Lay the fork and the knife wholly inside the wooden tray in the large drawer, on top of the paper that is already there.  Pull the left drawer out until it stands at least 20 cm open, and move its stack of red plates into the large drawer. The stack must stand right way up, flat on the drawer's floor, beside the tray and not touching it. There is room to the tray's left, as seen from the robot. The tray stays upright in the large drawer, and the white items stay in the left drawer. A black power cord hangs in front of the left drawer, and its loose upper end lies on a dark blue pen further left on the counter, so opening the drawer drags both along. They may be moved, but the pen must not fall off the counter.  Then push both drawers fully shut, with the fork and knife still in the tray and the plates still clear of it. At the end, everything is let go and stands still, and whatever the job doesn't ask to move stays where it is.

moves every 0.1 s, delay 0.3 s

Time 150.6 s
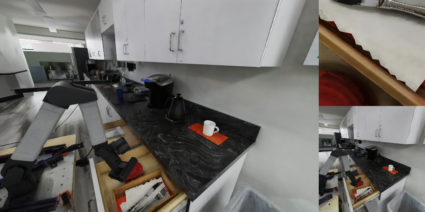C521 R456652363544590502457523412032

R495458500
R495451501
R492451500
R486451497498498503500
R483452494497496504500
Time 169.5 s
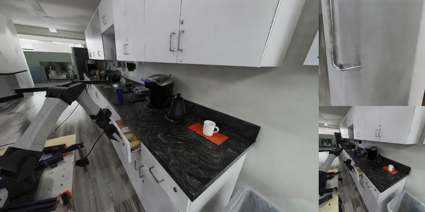C521 R434640427545585529569447549025

R532498533513500488500
R528498530511500489500
R525498528509499492500
R524498527508499493500
R523498527508499495500
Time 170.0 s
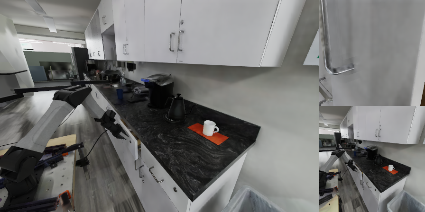C521 R444641434555575536561434544025

R523498527508499495500
R520498525507499496500
R516498522507499496500
R513498520507499497500
R510498518506499497500
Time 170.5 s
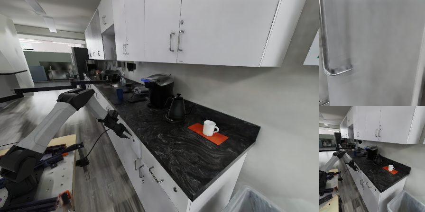C521 R449641438558573538559431543025

R510498518506499497500
R510498518506499497500
R510498518506499497500
R508498516506499498500
R505498514506499498500
R503498513506499498500
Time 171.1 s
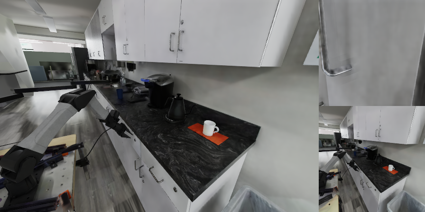C521 R451641440558572538558430542025

R503498513505499498500
R500497511505499498500
R497496508506499498500
R486493501505499499500
R475490493505499499500
R463484480503499502511
R453475472500499504511
R452465471499500507524
